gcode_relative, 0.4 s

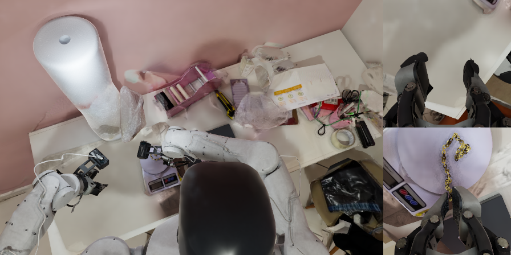R 395 139 73, 4 23 -97, 98 -18 0, 4. L 269 373 215, 28 -25 -93, -67 -74 0, 45. Camera 52 47 1295, 37 -2 -93, -2 -100 1

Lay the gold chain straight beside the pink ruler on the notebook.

T1 G91 G1 X-10.0 Y-10.1 Z70.5 A-0.3 B0.0 C16.8 S1.1
T2 G91 G1 X0.0 Y0.0 Z0.0 A0.0 B0.0 C0.0 S46.3
